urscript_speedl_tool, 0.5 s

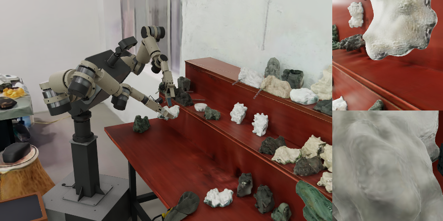R 14 653 1729, 68 60 42, 47 9 -88, 71. L 30 599 1782, 15 59 -79, -17 80 57, 76. Camera 861, 0 34 94, 100 0 0

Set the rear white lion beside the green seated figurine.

speedl(in_tool([0.000, 0.000, 0.000, 0.00, 0.00, 0.00]), a=5) # right
rq_move(153) # right
speedl(in_tool([-0.008, 0.011, 0.003, -0.08, 0.07, -0.02]), a=5) # left
rq_move(0) # left
